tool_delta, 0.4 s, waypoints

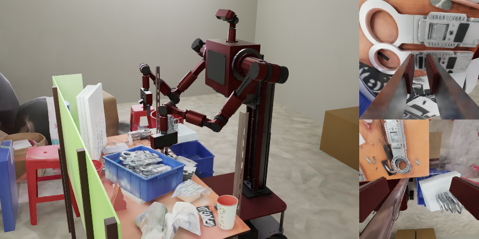R -225 751 2230, 0 100 2, -34 -2 94, 92. L -88 893 1814, 1 100 0, 82 0 57, 17. Camera 917, 0 34 94, 100 0 0

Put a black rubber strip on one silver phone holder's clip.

R500500500 L498500487500500500499
